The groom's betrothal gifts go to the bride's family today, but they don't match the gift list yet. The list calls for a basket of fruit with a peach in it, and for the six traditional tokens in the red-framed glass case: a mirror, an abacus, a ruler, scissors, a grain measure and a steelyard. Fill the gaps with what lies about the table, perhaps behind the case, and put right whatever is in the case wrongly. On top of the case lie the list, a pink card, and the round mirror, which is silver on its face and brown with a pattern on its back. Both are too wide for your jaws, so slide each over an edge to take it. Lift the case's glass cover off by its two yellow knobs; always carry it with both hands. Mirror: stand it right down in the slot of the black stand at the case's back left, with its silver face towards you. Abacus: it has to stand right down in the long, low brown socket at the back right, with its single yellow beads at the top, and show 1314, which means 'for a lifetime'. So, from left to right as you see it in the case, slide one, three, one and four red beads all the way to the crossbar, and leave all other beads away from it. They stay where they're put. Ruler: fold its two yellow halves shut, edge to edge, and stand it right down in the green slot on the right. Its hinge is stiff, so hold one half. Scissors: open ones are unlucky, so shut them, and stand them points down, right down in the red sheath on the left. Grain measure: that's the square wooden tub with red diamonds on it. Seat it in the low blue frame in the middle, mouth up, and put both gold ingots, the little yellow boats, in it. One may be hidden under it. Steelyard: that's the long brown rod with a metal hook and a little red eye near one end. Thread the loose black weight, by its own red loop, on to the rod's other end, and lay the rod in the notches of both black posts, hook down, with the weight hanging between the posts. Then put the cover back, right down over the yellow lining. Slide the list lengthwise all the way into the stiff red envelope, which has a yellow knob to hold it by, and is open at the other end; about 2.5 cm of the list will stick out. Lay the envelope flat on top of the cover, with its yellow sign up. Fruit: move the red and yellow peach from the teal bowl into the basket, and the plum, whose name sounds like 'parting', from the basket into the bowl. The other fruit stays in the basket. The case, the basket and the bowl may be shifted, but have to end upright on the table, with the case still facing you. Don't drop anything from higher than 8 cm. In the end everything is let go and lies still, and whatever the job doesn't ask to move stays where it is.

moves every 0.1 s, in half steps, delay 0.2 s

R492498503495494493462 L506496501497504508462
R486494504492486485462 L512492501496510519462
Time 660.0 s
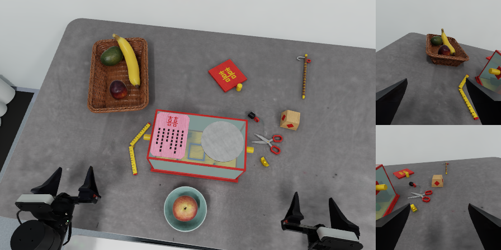C568 R579662266513524596598509484088 L425660285507522597598481497088

R477484509491476477476 L520484502495516529475
R471476511491472471495 L525482503494520537494
R467476514492468469500 L527484507494524539500
R468478516492468469500 L525484507494524539500
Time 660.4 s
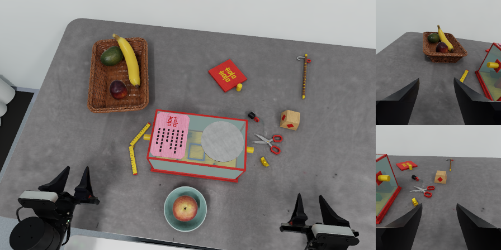C568 R577662267508531595600498493051 L427659285511527596599492491050

R468480518494466468500 L529484511496526539500
R468478520494464468500 L531484510496526539500
R466478522497462470500 L532486512496526539500
R468480522497464472500 L530486515498526538500
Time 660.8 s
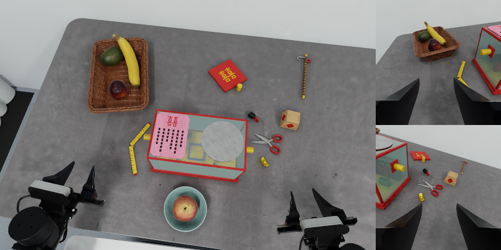C568 R571661269495538592597479513051 L432657286517535592596514477050

R469482524499464472500 L530490515498528538500
R469484526501462472500 L530490517500528536500
R467484528503460473500 L534490518500530536500
R467486528503458473500 L536492518500530536500
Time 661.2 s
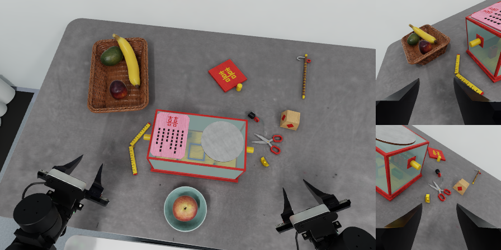C568 R566659273483545588586464535051 L437656289523543587585535461050

R467488530505458475500 L539494520500532534500
R469490530505458475500 L539496520502532534500
R469494530507458477500 L541498519502532534500
R469496532508458479500 L542498519502534532500
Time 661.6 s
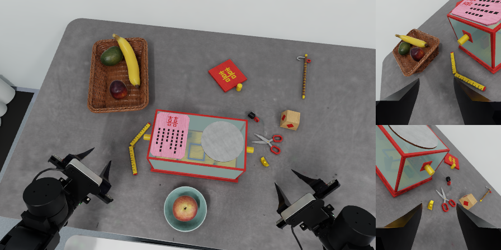C568 R560659278469550581568452555051 L443656292528550582567551446050

R469500532510458481500 L541502521502532532500
R470500534512456482500 L542506519502534532500
R468504534514456482500 L544508519504534532500
R468506534514456484500 L546510519503536530500
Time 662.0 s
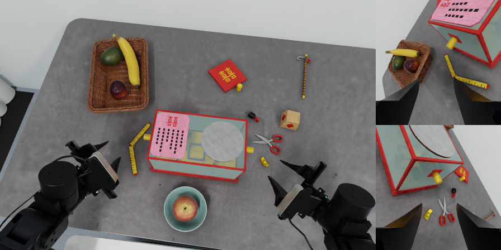C568 R556660284456552573545443568051 L450656296533557576543562435050

R471508528515460488500 L544512517503534528500
R474508521513466490500 L542510515505532524500
R482504516509474495500 L533508510504526518500
R485502512506482497500 L529506509502520514500
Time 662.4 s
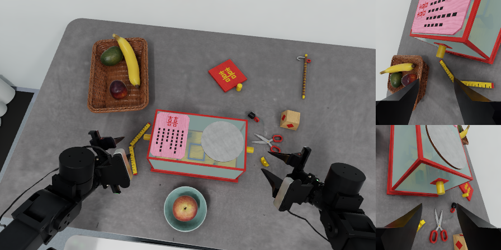C568 R552662290445552565524435572051 L457659299535563570520568429050

R487500508504486500500 L527506507501518512500
R491502505504490500500 L523508505501516510500
R491500505504490500500 L519510504501514510500
R490500503502492500500 L516506502501510506500
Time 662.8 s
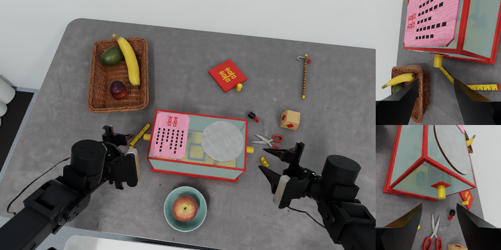C568 R550664292440552561513431571051 L462660301538566566502570429050

R492498503 L516504502500510504500
R492498501 L517504504501512506500
R492498499 L519504504501512506500
R494498499 L514504500500508504500
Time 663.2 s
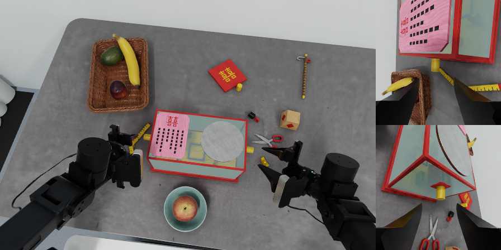C568 R549664293439552560510429570051 L464662302538567564495570429050

R494498499 L510502499
R496500498 L506500499
R496500498 L506502499
L506502499
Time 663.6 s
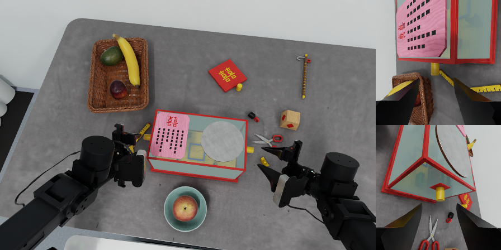C568 R549664293438551560509430570051 L465662302538568563490571430050

L504502500
L504500502
hold
hold
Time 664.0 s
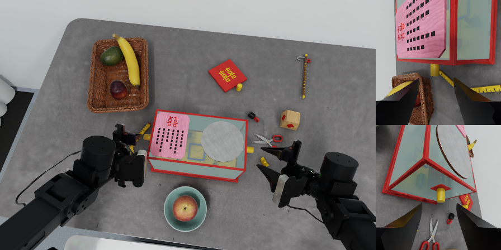C568 R549664293438551559509430571051 L466662302539568563490570430050

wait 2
R487510514 L510514515
R473522529 L520526530
R472522537 L520530534500502498500
R478518537 L520524532
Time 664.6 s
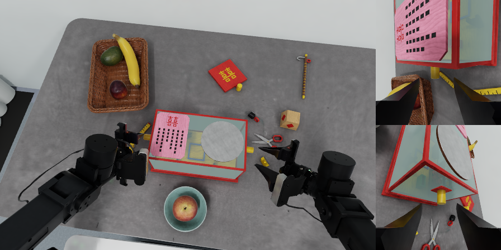C568 R547665294437551558509431572051 L467664304539568562490570429050

R483514530 L515518526
R485514526 L513518523
R492508517 L508510513
R499502510 L503504506
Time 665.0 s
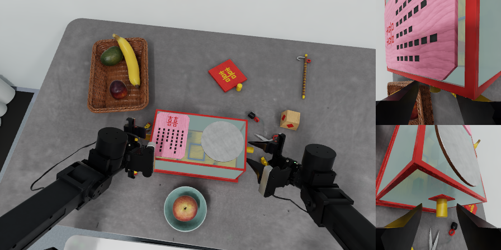C568 R541669299436551558509431572051 L470669309540568561490570429050

R505500505502502500460 L500498502502500500460
R504500504500502500460 L500500500500500500460
R504500504500502500464 L500502500500500500463
R504500502500502500483 L500504498500498500482
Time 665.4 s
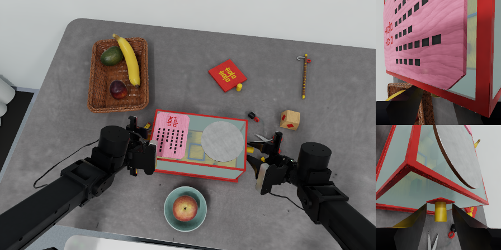C568 R540670300437551558509431571027 L471670311540567562490570430027

R504502500500502500485 L500502500500500500484
R504502502500502500485 L498502500500500500484
R502502502500502500485 L500502500500500500484
R502486504 L500486502
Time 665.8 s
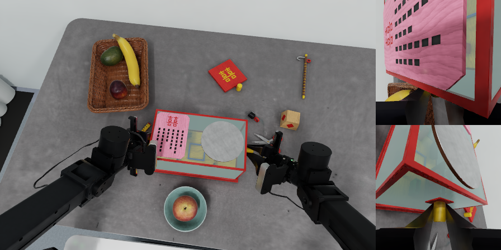C568 R541670301437551558509430571016 L471670311540567562490571430016

R505470505 L500470504
R502440504 L498440502
R503414506 L498412504
R503394508 L496394504
R503388506506500499490 L496388504
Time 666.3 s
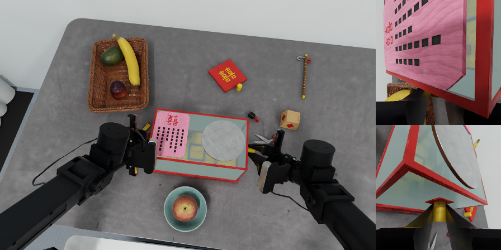C568 R541665300437553557510433573016 L471665310540570560490568428016

R490398503 L486398502
R480408502 L476408501
R454440503 L450438502
R436460503506502499490 L430460504
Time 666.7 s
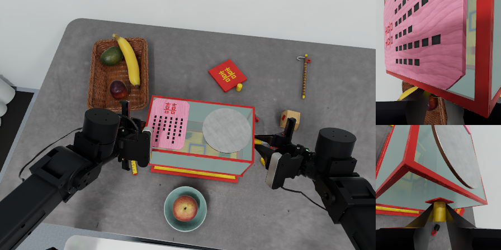C568 R540649300437552557510432573016 L471649310540569560490569428016

R440474507506502499490 L438472505
R441476509510502499490 L439474509508500499490
R433478512510502499490 L431476512510500499490
R429480512510500499490 L428478508510500499490
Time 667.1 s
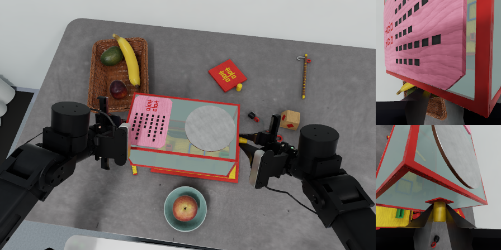C568 R529643299437554556510434574016 L459644309540571559490567426016

R431480512510500499490 L428478508510500499490
R429478512510502499490 L425476511510500501490
R429480512510502499490 L429476510510500501490
R431480512510502501490 L426476509510500501490
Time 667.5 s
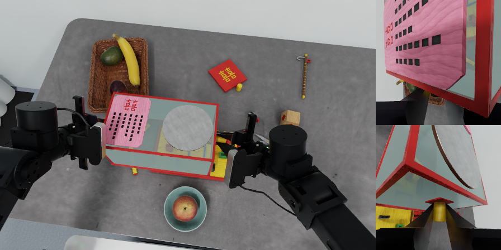C568 R515643300437554556509434574016 L446644309540570559490567426016

R427478511510500501490 L423474511510500501490
R429478510510502501490 L429474510510502501490
R429480510510502501490 L429476510510502499490
R426482509510500499490 L425478509508502499490
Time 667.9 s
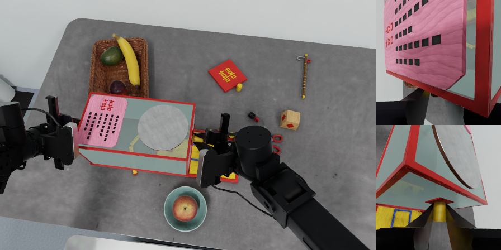C568 R501643300437554556509434574016 L432644309540570559490567426016

R429480510508500499490 L428478508508502499490
R430480508508500499490 L430478508508502499490
R428484506508502499490 L426478507508502499490
R430484506508502501490 L430480506508502499490
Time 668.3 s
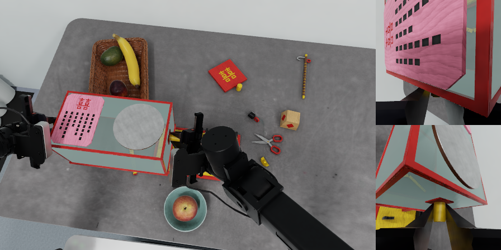C568 R487643301437553556509433574016 L418643310540570559490567427016

R428484506508500499490 L428480504508500499490
R426484507508500499490 L426480505508500499490
R430484506508500499490 L430480504508502499490
R430486504506502499490 L430482504506502499490
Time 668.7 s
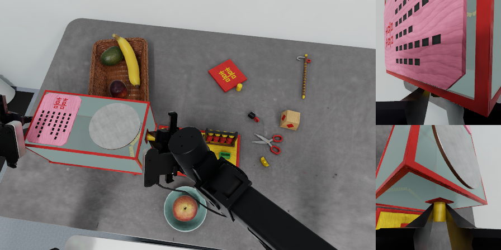C568 R473643301437553557509433573016 L404643310540570560490568427016

R426486505 L426482505506502499490
R430486504506500499490 L430484504508500499490
R430488504506500499490 L430484502508500499490
R428486504506500499490 L428482504506502499490
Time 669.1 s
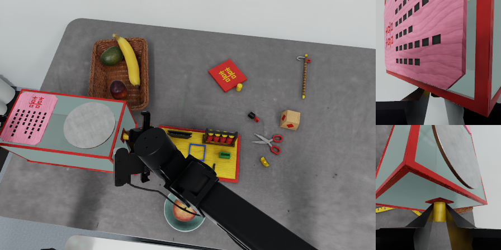C568 R459642301437553557510432573016 L390643311540569560490568427016

R430486502506502499490 L430482504506502499490
R432488502506500497490 L432486502506502497490
R428490502506500497490 L428488500508500497490
R438492503506500497490 L437488499508500499490
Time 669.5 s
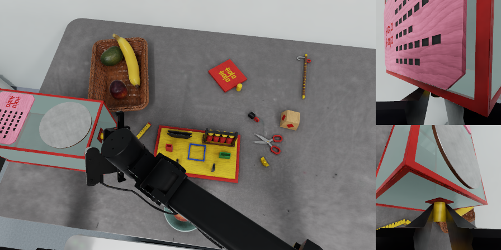C568 R445643302437553557510433573016 L376643311540570559490568427016

R452518502506500499490 L452512502506500499490
R464538502506502499490 L462532504506502499490
R478556505506502499490 L476552505508500499490
R491564505506500497490 L490560501508500497490
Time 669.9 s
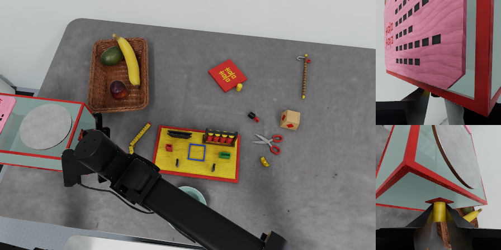C568 R434646302437553557510433573016 L365646311540570560490568427016

R497550506508500499490 L495546505508500499490
R497546508508502501490 L495538509510500499490
R499544508508502499490 L497536508508500499490
R499540508508500499490 L497534508508500499490
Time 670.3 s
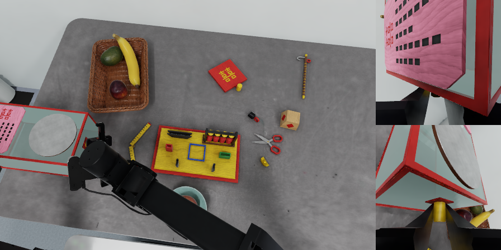C568 R432659301437553556509433574016 L363659310540570559490568427016

R499524508508500499490 L497518508508500499490
R499516508508500499490 L497512508508500499490
R499514508508500499490 L497508508508500499490
R499514508508500499490 L497508506508500499490
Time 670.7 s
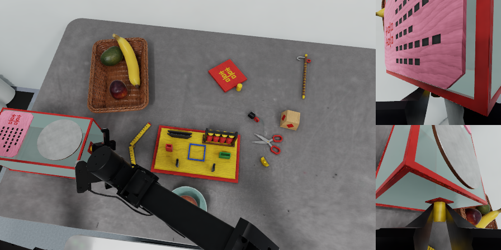C568 R432666301437553557510433574016 L363667310540570559490568427016

R499510508508500499490 L497504506508500499490
R499502508508500499490 L497498506508500499490
R499502508508500499490 L499496506508500499490
R501506508506500499490 L499500506508500499490
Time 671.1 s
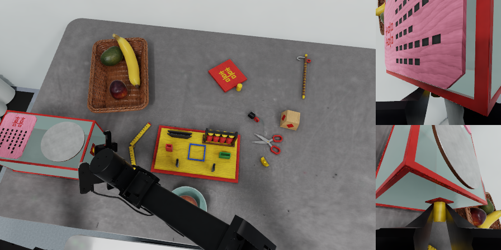C568 R432671301437553557510433573016 L363671310540570559490568427016

R501510506 L496504504506500499490
R498512504 L496508502
R500510504 L496506502
R500508502 L496504500
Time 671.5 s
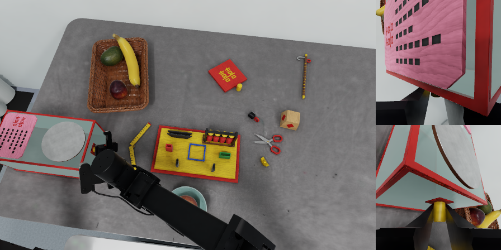C568 R432671302437551558509431572016 L363672311541568561490570429016

R500508502 L498504500
R500508502 L498504500
R500508502 L498504500
R500508502 L498504498
R500508502 L498504500
R500508502 L498504500
R502506500 L498504498
R502506500 L498504498
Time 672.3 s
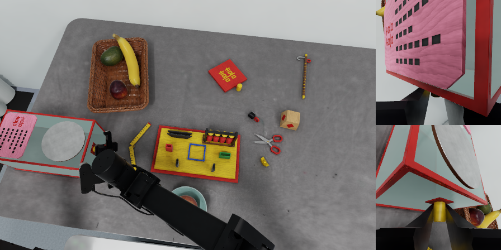C568 R432672302437551559510430571016 L363672312541567562491571430016

R502506500 L498504498
R502506500
R502506500
R502506500
R502504500
R502504500
R502504500
R502504500
R502504500
R502504500
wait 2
R500504500500500498535 L500502498498500500534
R502504500500500498535 L500502498498500500534
R500498498500500500528 L504498498500500498527
R488472497505500507508 L510488501501500494508
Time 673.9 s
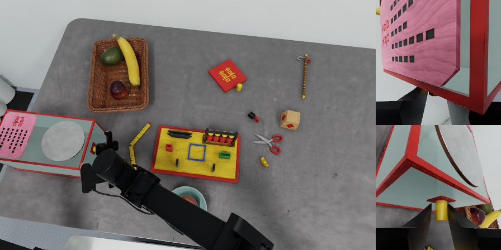C568 R433674303438553558508431572032 L362673312539568562489570430032

R486468498505500507500 L510488501
R488472497505498505500 L508490501
R510466485 L494472485
R533462472 L482454468
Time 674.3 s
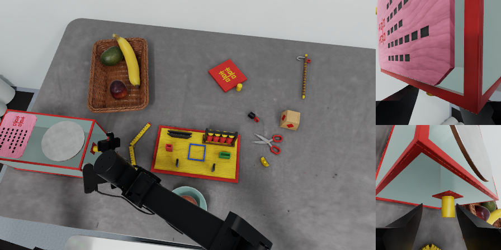C568 R433675302438553558508431572050 L362673311540568562490570430049

R548464482498502496484 L480436464
R550472496495504491484 L486432467
R555484506492506487491 L495434474
R561494525490508481500 L521440488494498497500
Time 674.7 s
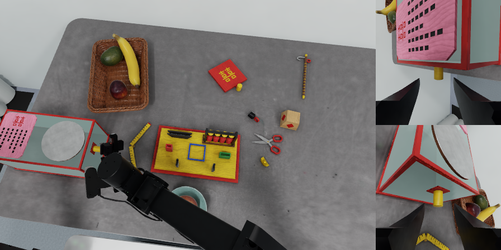C568 R439667299438552559509431571039 L358664307539567563490571430049

R565498539487508477500 L544446501489496495500
R570498546487508475500 L557446509485494494500
R545500527490504483500 L535470504487494493500
R545500521488502485500 L536478502485492494500
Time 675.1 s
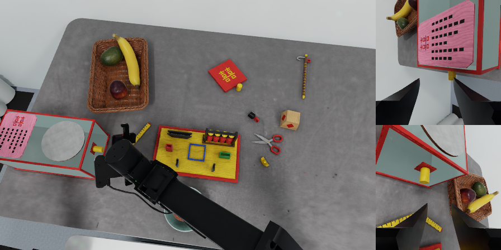C568 R449664305447562558506434575035 L362652306540568561492569428049

R551498524486504484500 L549478502481490494500
R571498536484506480500 L567466506481490494500
R551506524488504483500 L544478501485490496500
R552516514486502482500 L544488495485488496500
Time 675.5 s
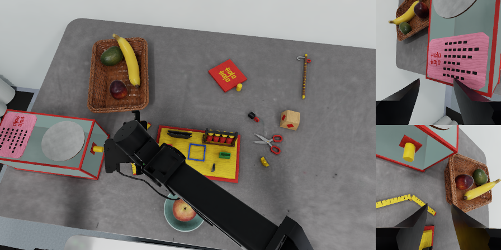C568 R459661311455569556504439579035 L371645307540572557496563423049

R558516513482504480500 L556488494483486494500
R575510524480506480500 L570478498483484494500
R556512516484504486500 L544486499488488497500
R555518506482504484500 L541492493488486497500
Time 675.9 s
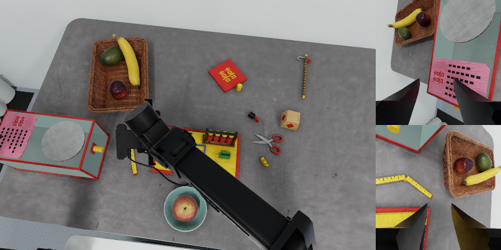C568 R469660316464577552502445583035 L383641307539575553503556417049

R561518503480504484500 L553494488488482497500
R580514509478506482500 L571484486488480497500
R559514507484504486500 L543488493492484497500
R556518500482502486500 L539496489492482497500
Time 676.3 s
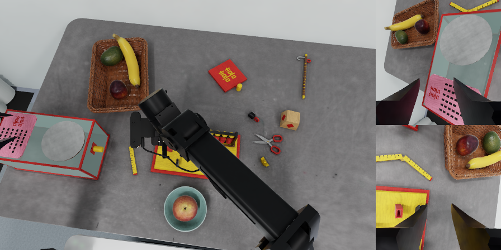C568 R480660319473584546502452588035 L394638305537578550511549414049

R562520495478502486500 L550500482492480497500
R580518499474506485500 L566492476492478497500
R558516497481504488500 L541492485494482497500
R557520487481502488500 L536500482495478495500
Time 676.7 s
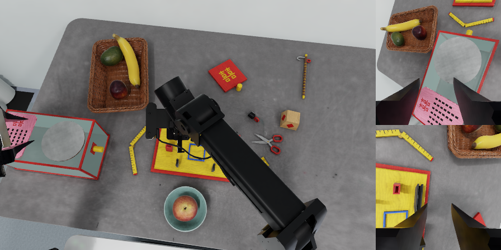C568 R492661321481590539503461592035 L405637302534581549521544413049

R562522483477504489500 L547506472495476495500
R581520487474506487500 L561502467497472494500
R557516489481504490500 L534500482500480496500
R552520480479502492500 L526504483499478494500
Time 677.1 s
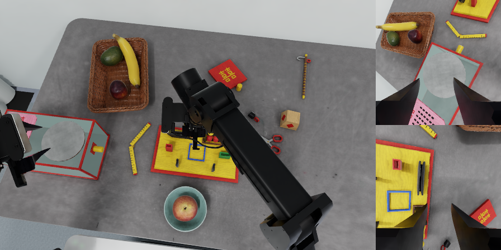C568 R503662320488595530505471595035 L415637296531582549533539414049

R560522475475504493500 L533510474501476492500
R577522473473508491500 L542508467503472490500
R556516479479504492500 L524502481503478494500
R541516475481502494500 L515502488503482494500
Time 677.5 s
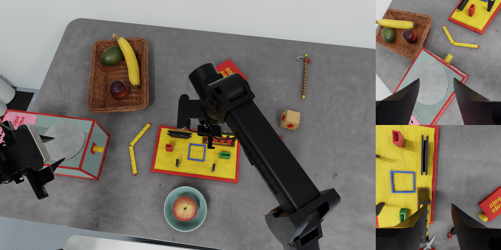C568 R515664319494598520509481598035 L424639290528581551546536418049

R537514474481502496500 L515506488505484493500
R543514475479502496500 L516506486505484493500
R538508478483502496500 L511502493505486495500
R528508479486500498500 L506500497505488495500
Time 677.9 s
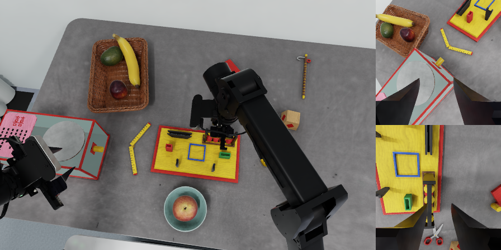C568 R523666316498599511512489599035 L428641285527580554556533424049

R522508479488500497500 L504498500506490497500
R520508482488500497500 L504498500506492497500
R518506482488500499500 L502498500506494497500
R518504482488500499500 L502498500506494497500
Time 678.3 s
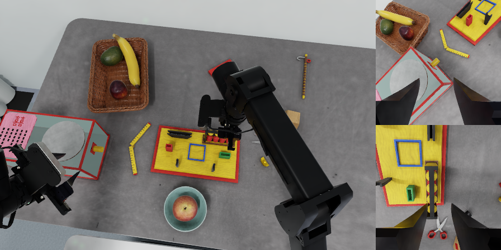C568 R528666315500600506514494599035 L430642282526579556561531427049

R518506482490500499500 L504496502506494499500
R516506482490500499500 L502496502506494499500
R510504485492500499500 L499494506506496499500
R505500489494500501500 L497494508506498501500
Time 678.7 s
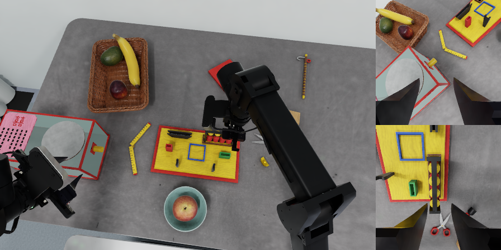C568 R531667313501600502515498599035 L432643281526578557564530429049

R503500488494498501500 L497492508506498501500
R503500490494498501500 L497492508506498501500
R503500490494498501500 L497492508506498501500
R503500490494498501500 L499496506
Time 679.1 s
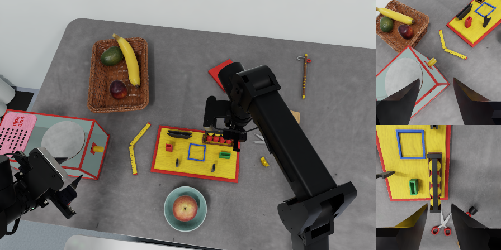C568 R531667313501600502515498599035 L432643281526578557565530430049

R503502492 L498498504
R502502496
hold
hold
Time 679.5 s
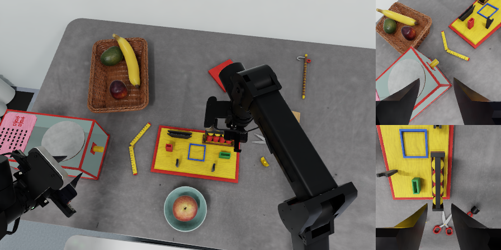C568 R532667312500600500515500599035 L431642282525577559565532431049

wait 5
R500522500
R500544500
R498558502
R497550506
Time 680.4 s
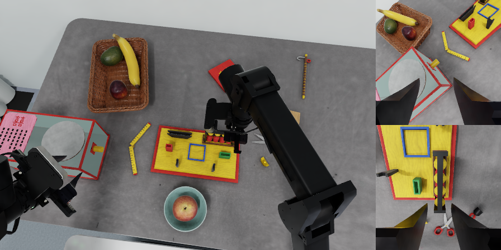C568 R532670311501600497515503599035 L431642282525576559565532431049

R497530508506500501500
R497524508
R498522504
R498522502
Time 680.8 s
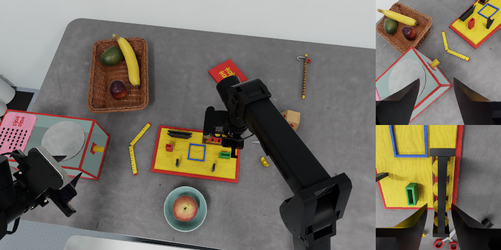C568 R532680311501600497515502599035 L431642282525576559565532431049

R498512504
R499508506
R500510504
R500512502
